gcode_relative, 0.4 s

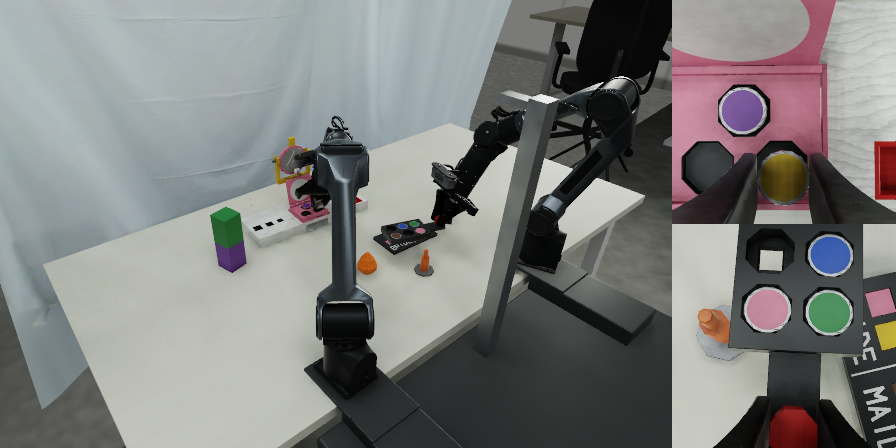R 176 -129 102, 14 46 -88, 96 -29 0, 20. L 462 26 65, 38 -1 -92, -2 -100 0, 23. Camera -481 634 722, 69 -48 -54, -58 -82 0

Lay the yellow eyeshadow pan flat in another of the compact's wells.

T1 G91 G1 X0.0 Y0.0 Z0.0 A0.0 B0.0 C0.0 S7.6
T2 G91 G1 X0.7 Y0.1 Z-10.3 A0.0 B0.0 C0.0 S12.5
